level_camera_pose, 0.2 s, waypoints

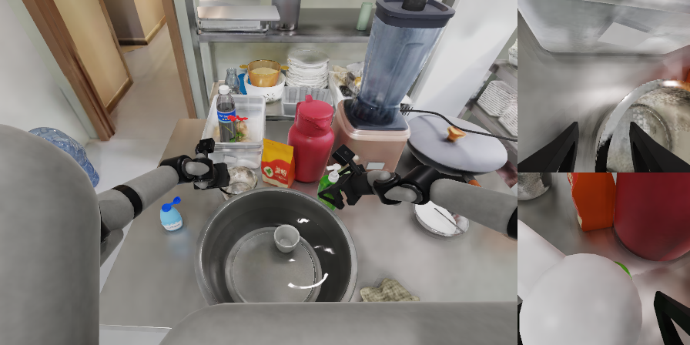R 206 553 478, -55 67 50, 67 0 74, 86. L -115 597 548, 27 76 59, 96 -29 -7, 42. Base. Camera 645, 0 72 69, 100 0 0
R551638370445567550567500574086 L471649387527576559596471493042 B500500500

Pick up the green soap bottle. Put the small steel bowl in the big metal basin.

R551638370445567550567500574045 L471649387527576559596471493000
